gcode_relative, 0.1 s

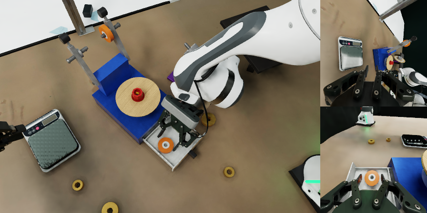R 323 -107 45, -27 65 -71, 93 37 -1, 68. L 472 269 220, 26 -70 -66, 10 -66 74, 30. Camera 136 4 788, 39 -18 -90, -42 -91 0

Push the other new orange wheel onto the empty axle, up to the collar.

T1 G91 G1 X-1.0 Y0.8 Z-3.4 A0.0 B0.0 C0.0 S68.4
T2 G91 G1 X0.0 Y0.0 Z0.0 A0.0 B0.0 C0.0 S29.5
